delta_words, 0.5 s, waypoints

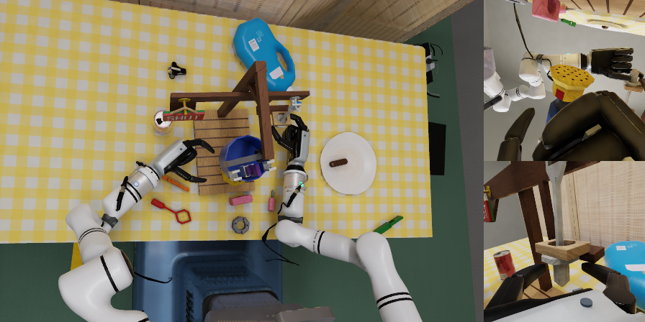R 337 898 205, -74 -6 67, 66 14 74, 42, tips -7 69 134, -6 131 141, -14 89 85, -32 88 81, -51 93 79. L 134 882 77, 96 -11 -26, 28 17 95, 71, tips 13 52 135, 14 140 143, 20 86 84, 37 87 77, 56 94 73. Camera 1032, 25 96 10, 97 -25 0

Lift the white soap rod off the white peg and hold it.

R left 1 tipaway 0 close 42t500511497i500490497 L right 0 ccw 1 close 1t500500500i500500500
